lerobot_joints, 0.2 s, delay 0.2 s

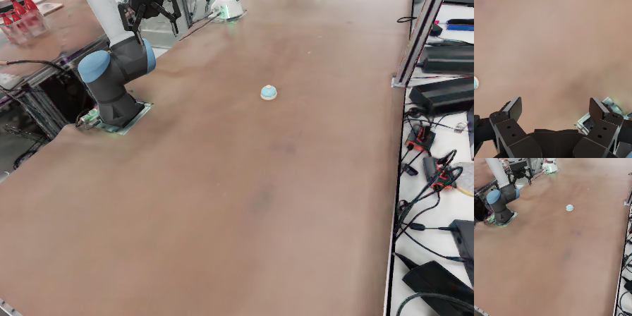R joints -204 -116 111 -86 -91 19, 334 -4 352, 1 -2 -100, -68 -73 0, 83. Camera 849 -543 636, -35 57 -74, 90 42 -11
{"j1.pos": -204.1, "j2.pos": -116.1, "j3.pos": 111.5, "j4.pos": -86.3, "j5.pos": -90.5, "j6.pos": 18.7, "grip.pos": 97}

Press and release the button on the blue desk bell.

{"j1.pos": -191.3, "j2.pos": -108.5, "j3.pos": 112.1, "j4.pos": -94.1, "j5.pos": -90.4, "j6.pos": 31.5, "grip.pos": 14}
